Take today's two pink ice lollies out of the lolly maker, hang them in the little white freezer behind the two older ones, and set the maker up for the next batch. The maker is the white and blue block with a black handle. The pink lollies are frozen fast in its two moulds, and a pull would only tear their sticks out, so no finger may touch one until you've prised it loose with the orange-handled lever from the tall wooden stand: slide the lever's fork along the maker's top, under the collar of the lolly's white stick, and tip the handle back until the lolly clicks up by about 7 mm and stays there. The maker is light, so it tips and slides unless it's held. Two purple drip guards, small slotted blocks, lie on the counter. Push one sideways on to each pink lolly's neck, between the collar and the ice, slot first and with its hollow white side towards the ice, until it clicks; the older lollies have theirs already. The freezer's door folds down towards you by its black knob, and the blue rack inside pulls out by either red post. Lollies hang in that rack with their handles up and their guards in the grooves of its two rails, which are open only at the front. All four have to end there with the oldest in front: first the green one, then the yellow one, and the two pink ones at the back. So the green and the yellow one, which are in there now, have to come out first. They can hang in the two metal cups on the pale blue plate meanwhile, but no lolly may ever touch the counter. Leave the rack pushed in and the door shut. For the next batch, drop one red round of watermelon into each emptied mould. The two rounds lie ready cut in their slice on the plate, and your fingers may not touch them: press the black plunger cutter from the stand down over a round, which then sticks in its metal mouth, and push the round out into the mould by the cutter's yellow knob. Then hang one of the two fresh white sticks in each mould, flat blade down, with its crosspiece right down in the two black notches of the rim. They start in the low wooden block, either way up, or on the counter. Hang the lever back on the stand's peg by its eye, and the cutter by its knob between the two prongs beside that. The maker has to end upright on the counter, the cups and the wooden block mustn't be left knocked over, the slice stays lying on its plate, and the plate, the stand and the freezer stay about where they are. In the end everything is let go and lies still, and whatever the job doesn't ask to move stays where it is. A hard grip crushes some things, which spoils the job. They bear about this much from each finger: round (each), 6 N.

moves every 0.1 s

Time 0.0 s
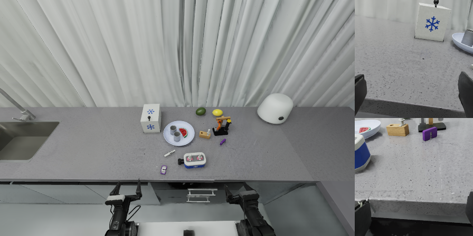C546 R572699314484533593599509514099 L434691316496517598600493505100

R500500503496500499460 L502494506
R500499505492500498460 L503488512500502500500
R500498505494500499460 L503487511
R500493504498500500473 L502486507
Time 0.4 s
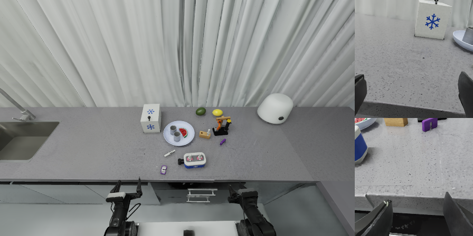C546 R572701315484540590599509513046 L434691318496519598600494505100

R500493503501500500486 L501488504
R501493503 L501491503
R501493503 L501491502
R501493502 L501491502
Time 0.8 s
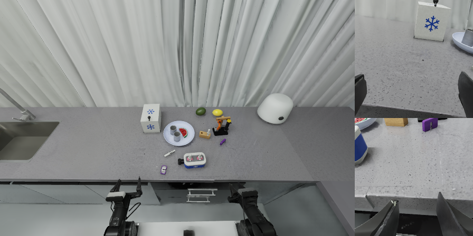C546 R572701315484540590599509513038 L434690318497519598600494505100

R501494502 L501492501
R500496501 L501495501
R500498501 L500498501
L500499500
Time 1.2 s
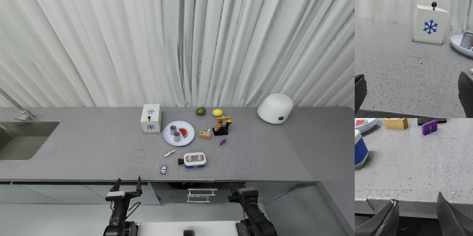C546 R572699315484539591599509513038 L435688319497517598600494504100

hold
hold
hold
hold
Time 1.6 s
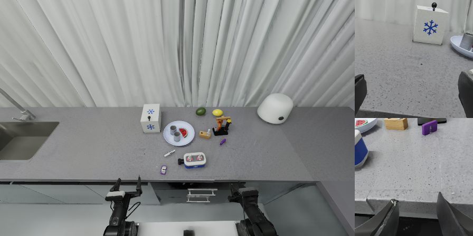C546 R572699316484539591599509513038 L435688319497517598600493504100

R500499503496500499500
R500499507492500498500
R500498509490501497500
R500498510489501497500
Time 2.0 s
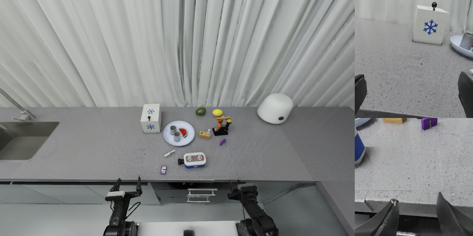C546 R572699318486547587599508512038 L435688319497517598600493504100

R500498513488500497500
R500498516486500496500
R500497521485500495500
R501496524484499495500
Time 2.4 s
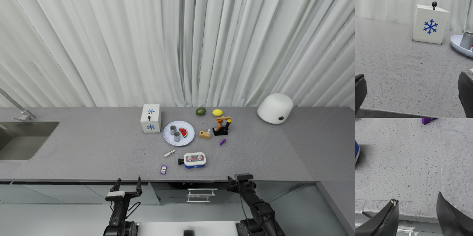C546 R571697323487558580599507511038 L435688318497518598600493504100

R501495528485498495500
R501494530486497495500
R499492533488497497500
R499490534490496497500
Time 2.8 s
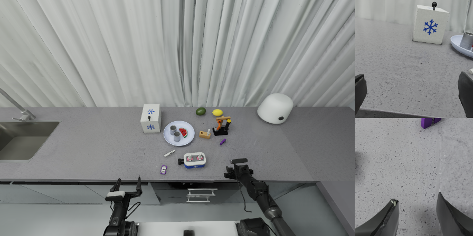C546 R571694337490571570599501514038 L435688318497517598600493504100

R499492526492497498500
R499491526494496498500
R499489527495496499500
R499487528496495499500
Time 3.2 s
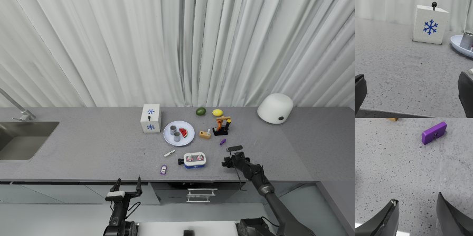C546 R571692350489576564598498518038 L435688318497517598600493504100

R498485529497494499500
R497483529498494499500
R497482528499494500500
R497480528500493500500
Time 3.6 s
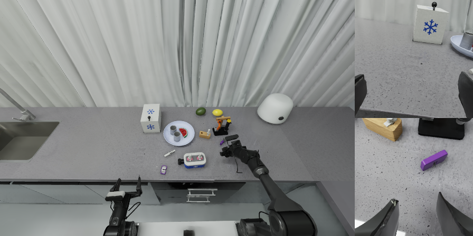C546 R570689363488578562597496524038 L435688318497517598600493504100

R497478529500492500500
R496476527501492500500
R496474527502492500500
R496472527504492501500
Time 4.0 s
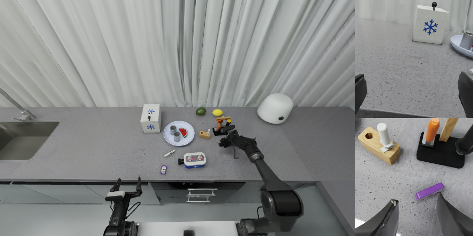C546 R570686377485578561595494532038 L435688318497517598600493504100

R496470525504492501500
R496468523505492501500
R495467519505492501500
R495467514505493501500
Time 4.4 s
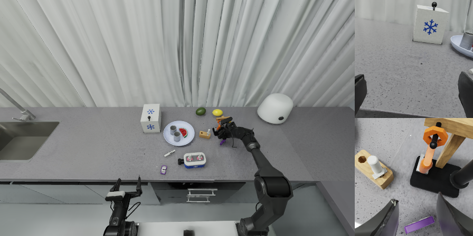C546 R570684390481576562592491539038 L435688318497517598600493504100

R495467508505494501500
R495469500505495502500
R495468497505496502500
R495467495505496503500
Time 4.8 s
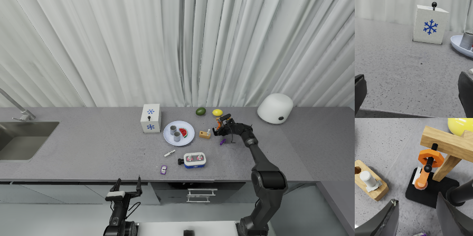C546 R569684396480575562590489542038 L435688318497517598600493504100

R495466495505496503500
R496465494505496503500
R495465493504496502500
R495465493505497502500
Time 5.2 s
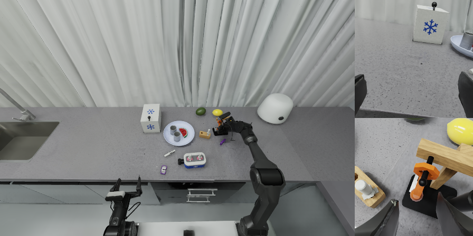C546 R569683399478575563589489544038 L435688318497517598600493504100

R495464492505497502500
R495465490505497502500
R495465488504497503500
R495466485504497503500
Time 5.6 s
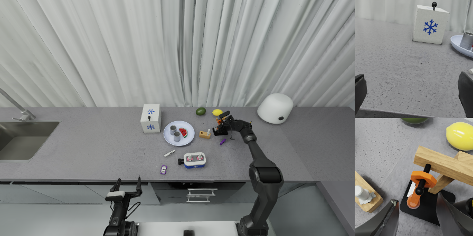C546 R569683401478574563588488545038 L435688318497517598600493504100

R495466484504498503500
R495466484504498503500
R495466484504498503500
R496467485504499502500
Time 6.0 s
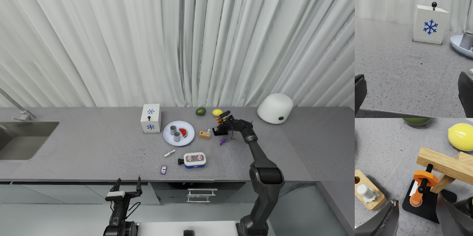C546 R569680400476574563588489546038 L435688318497517598600493504100

R497472488504499502500
R498481492503500501500
R499491496
R500498499
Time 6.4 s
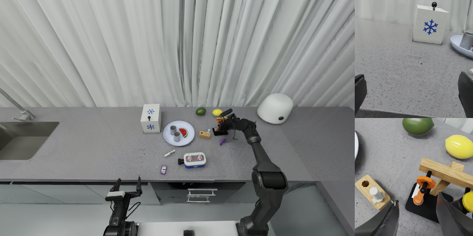C546 R568674398475571566588489546038 L435688318497517598600493504100

hold
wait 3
R501509503
R501517506
R502525510
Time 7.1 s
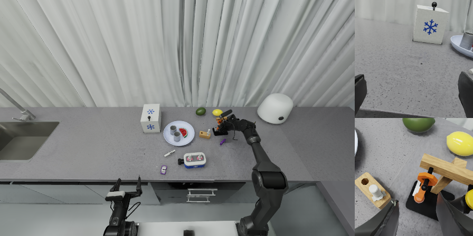C546 R568676397475572565588489546038 L435688318497517598600493504100

R502528513
R502523512
R501519511
R500515511
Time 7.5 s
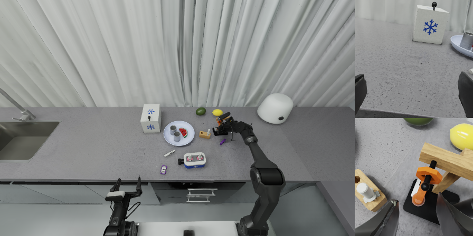C546 R568683400475572564588489546038 L435688318497517598600493504100

R500511509
R499510508
R498509508
R498508508
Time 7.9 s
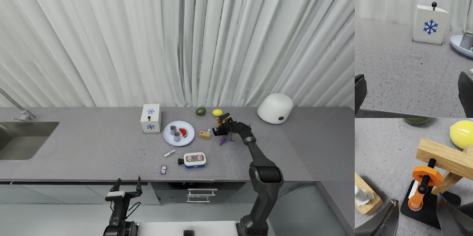C546 R569687402475572565588489546038 L435688318497517598600493504100

R497508508
R496506509
R495505509
R495502509
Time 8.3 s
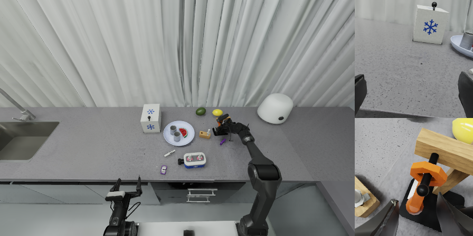C546 R569691403475573564588490546038 L435688318497517598600493504100

R495498507503499500500
R496496506503499500500
R496495505503499500500
R496495504
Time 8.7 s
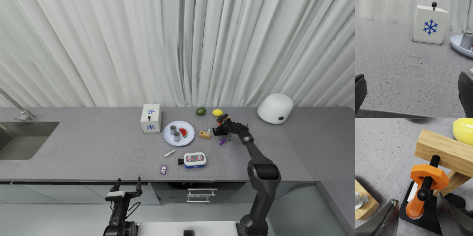C546 R568691404475573564588490546038 L435688318497517598600493504100

R497496504
R497496504
R497496503
R498497502
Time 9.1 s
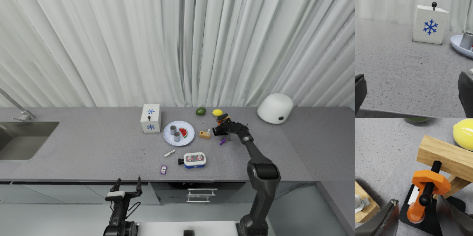C546 R567691405475572565588489546038 L435688318497517598600493504100

R499498501501500500462
R500499501500500500462
R500499500500500500477
R500500500500500500486
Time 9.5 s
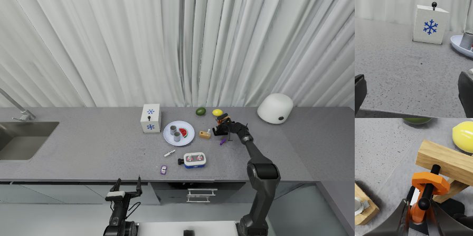C546 R567690405475571566588489546015 L435688318497517598600493504100

R500500499500500500486
R500500499500500500486
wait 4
R500498496 L501501502496501500460
R501497492500501500490 L502501503492501501460
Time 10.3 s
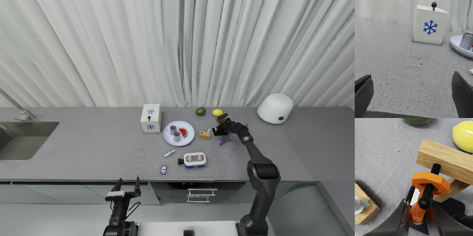C546 R567690405475571565588489546015 L435688319497518598600494504075

R501497493 L504503505486502502466
R501496495 L506506507482504503485
R501497498 L508508508479505504494
R501497499 L510509509478507506500
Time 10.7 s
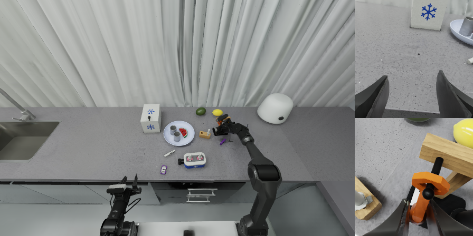C546 R567690403475572565588489546015 L437688321501536593600496501051

R501497500 L512510509478509507500
R501497500 L514510509478511507500
R501498499 L516510508479513507500
R501498497 L519510507480514506500
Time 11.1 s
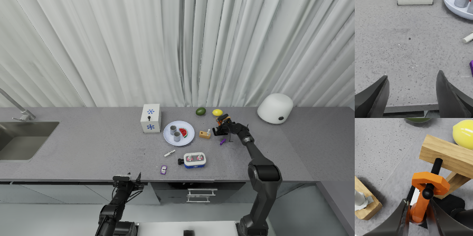C546 R567690403475571566588489546015 L440689324506554584600503491051

R501500497 L523510506482516504500
R501500496 L524510505483516504500
R501501497 L528509504484518503500
R501501497 L530508503484519503500
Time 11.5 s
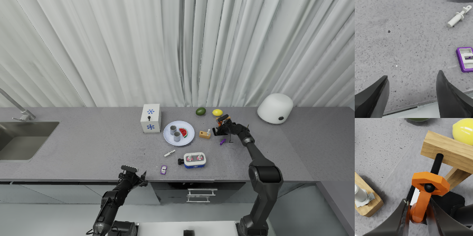C546 R568689402475571566588488546015 L447690327515568572596506473051

R501500498 L532507502486521502500
L533506502487522501500
L535505501488523499500
L537504500489523498500
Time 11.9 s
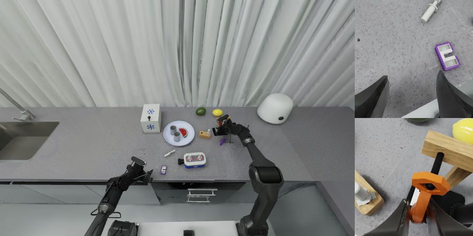C546 R568689402475571566588488546015 L456691332528578556586506449051

L538503499491524497500
L539502498492524496500
L540500497493525494500
L541498496494525493500
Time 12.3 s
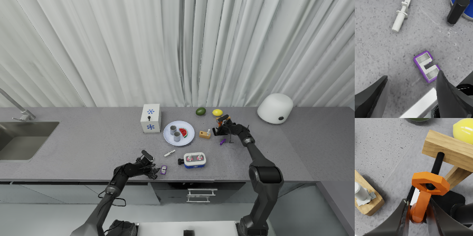C546 R568689402475571566588488546015 L466692336540581543571502430051

L542496496495525492500
L543494495497526491500
L543492494498526489500
L544490493499526488500
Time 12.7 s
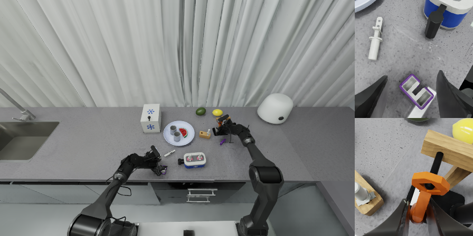C546 R568689402475571566588488546015 L476693341552579532552500415051

L542488492500524487500
L539486491500521487500
L534485488500518488500
L526484485498513489500
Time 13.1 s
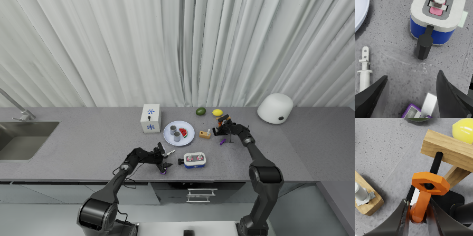C546 R568689402475571566588488546015 L484693345561575526538502407051

L523483483498512489500
L522483482498511489500
L522483482498512489500
L522482482498511489500
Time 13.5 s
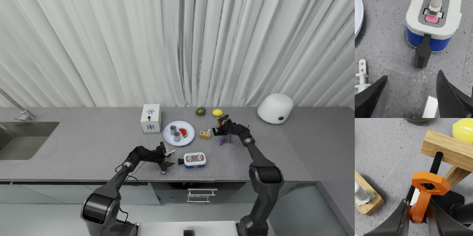C546 R568689402475571566588488546015 L488694347565573523530503405051

L521481482498511489500
L521480481498511489500
L521480481498511489500
L519480479497509489500
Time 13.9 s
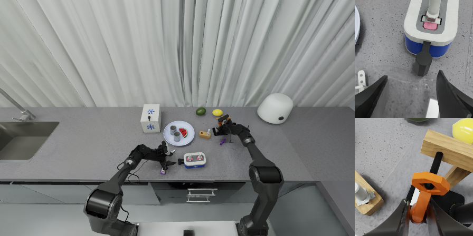C546 R568689402475571566588488546015 L490694348567571521525505403051

L516480478496508490500
L514480477496507490500
L513480477496506490500
L512480477496506491500
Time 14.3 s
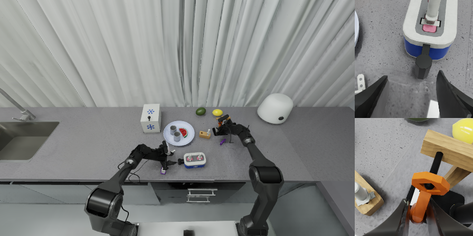C546 R568689402475571566588488546015 L491693348568570520524505403051

L512480477496506491500
L510483478496505492500
L508487482497505494500
L505493487497504496500
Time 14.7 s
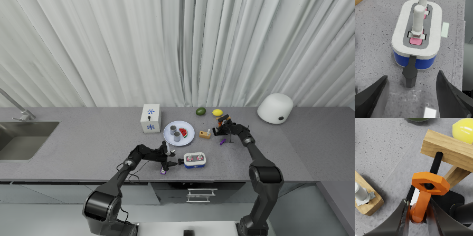C546 R568689402475571566588488546015 L494689344573566517521502402051

L503498492498502498500
L501500496
hold
hold
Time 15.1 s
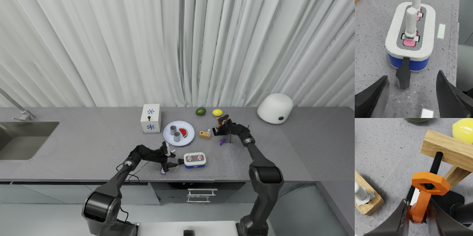C546 R568689402475571566588488546015 L494689343574565515520500402051

hold
R500501497499501500490 L501509503
R500502495 L503517506
R501501485 L505524509500501500500
R502499476 L507529512
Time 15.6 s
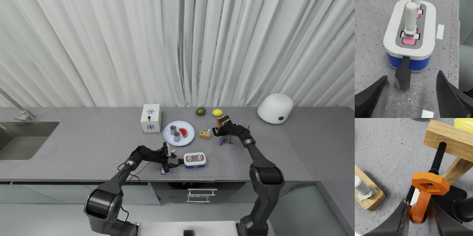C546 R568690399476572565589489545015 L496692344575564514518500402051

R501492467500501500490 L508526511
R500486463500502501490 L509521509
R499485467 L508516507
R498486466499503502490 L508514505
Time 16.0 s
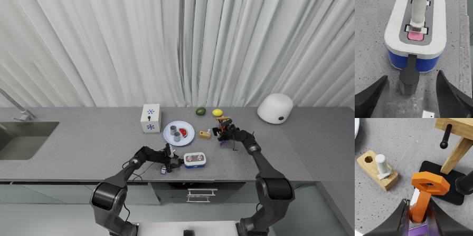C546 R568686389476571566589490544015 L498698346575564514518500402051

R497488463498503502490 L509513505
R496491462497503502490 L509512504
R493492460497503501490 L505509503
R490494459496502501490 L502505503
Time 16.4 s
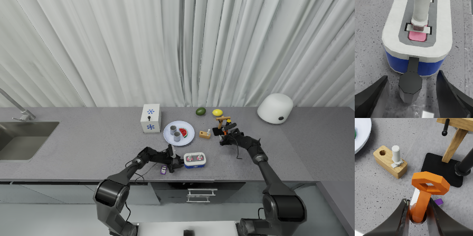C546 R568678375477570568592492539015 L501701347575564514519500402051

R489496461496502501490 L500503502
R486498462495501502490 L500503502
R484500463494501502490 L500503502
R483502465494500502490 L500503502
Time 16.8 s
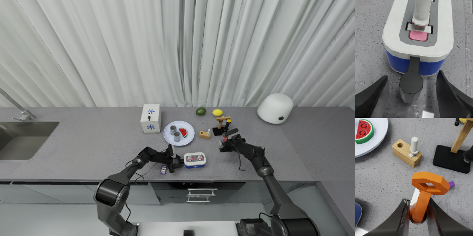C546 R563673361476570567592495538014 L501701347575565514519500402051

R481503465493500501490 L500502501
R479504465493499501490
R480505468493500501490
R479507469492499500490 L500500501500500500460
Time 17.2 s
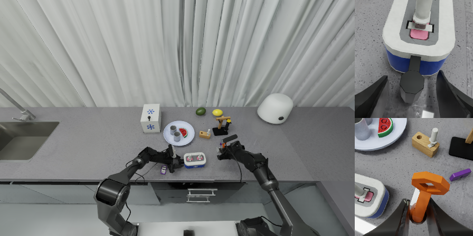C546 R556670349473571565592500539014 L501702347575565514519500402044

R477508470492498500490 L500500501500500500460
R478509473492498499490 L500499501500500500464
R475511474491497498490 L500499500500500500481
R472512476491497497490 L500499500500500500481
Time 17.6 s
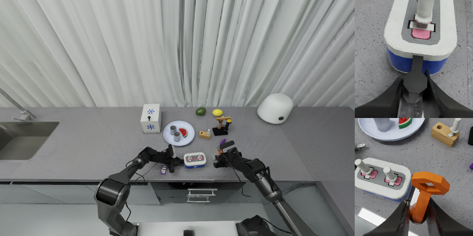C546 R548669337469574560591505542014 L501702347575565514519500402021

R476513482492498496490 L500499500500500500481
R475515492491499495490
R476516501491500493490
R476518506491500492490
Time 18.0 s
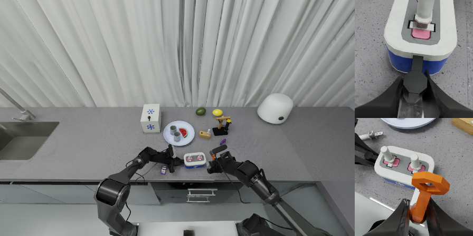C546 R539670331467579553590508544014 L501702347575565514519500402021

R479520508492500491490
R487518508494500492490
R490517510496500492490
R491516511496500492490
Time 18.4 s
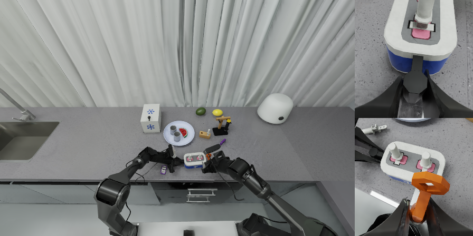C546 R535672331469582548590508543014 L501702347575565514519500402021

R491516512496501492490
R492516512497501492490
R493517511497501491490
R493517511497500491490
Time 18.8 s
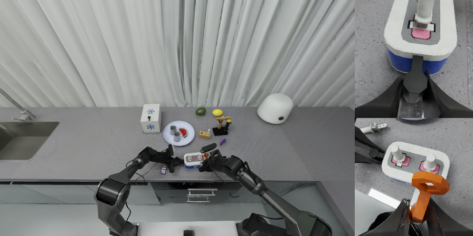C546 R532673332472584546591508541014 L501702347575565514519500402021

R493516511497500491490
R495514510498500492490
R498513509499500493490
R500512508499500493490
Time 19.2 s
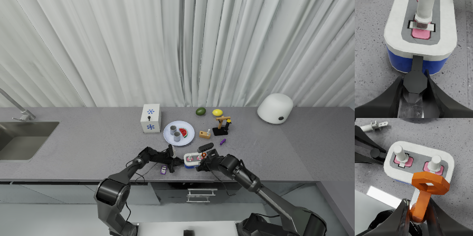C546 R530674333473585545591507541014 L501702347575565514519500402021

R501512508499500493490
R501512508500500493490
R501512507500500493490
R501509506500500494490
